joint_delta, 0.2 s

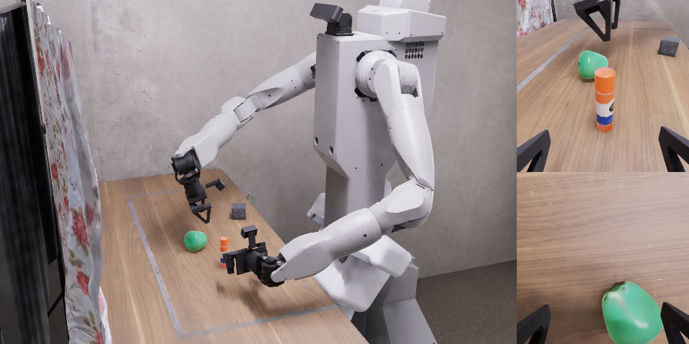R joints -60 -21 79 68 12 39 94, 584 -15 114, -31 -4 -95, 7 100 -6, 88. L joints 13 44 -28 -70 38 -18 71, 545 261 97, 19 -97 -17, -98 -19 0, 88. Camera 981 1716 918, -31 -89 -34, -94 33 0

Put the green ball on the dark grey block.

R463549542455529557501502 L500500500500500500500502
